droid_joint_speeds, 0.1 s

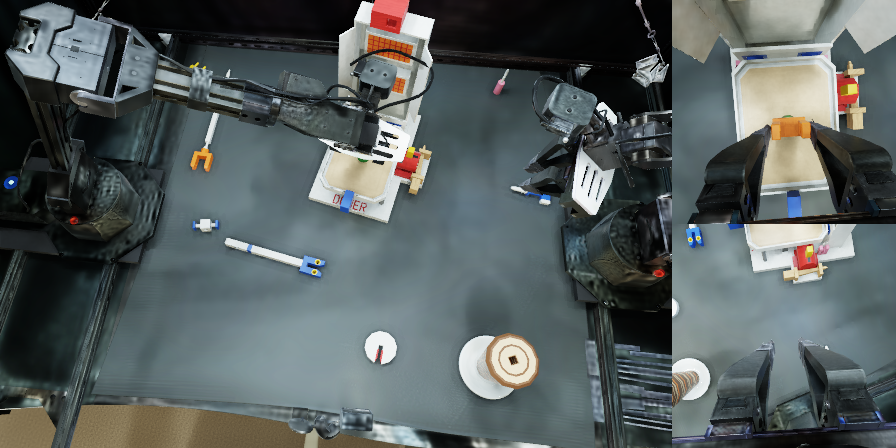R joints 0 -46 45 -13 60 25, 33 -235 211, 18 50 -85, 94 -34 0, 23. L joints 5 21 1 31 61 -86, 129 4 99, 46 -13 -88, -25 -97 1, 34. Camera -305 21 802, 38 2 -93, 9 -100 1

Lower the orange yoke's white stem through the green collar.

[0.00, 0.00, 0.00, 0.00, 0.00, 0.00, 0.65, 0.00, 0.02, 0.03, 0.02, -0.05, -0.03, 1.00]
